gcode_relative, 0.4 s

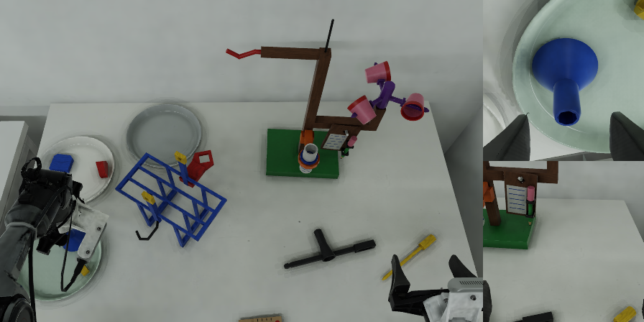R 190 -296 213, 94 -2 -34, -1 -100 2, 87. L 308 360 90, 8 24 -97, -96 28 -1, 44. Camera -12 5 912, 50 0 -87, 0 -100 0

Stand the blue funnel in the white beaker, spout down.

T1 G91 G1 X0.0 Y0.0 Z0.0 A0.0 B0.0 C0.0 S88.2
T2 G91 G1 X1.4 Y5.7 Z-17.8 A0.5 B0.1 C-0.5 S36.3
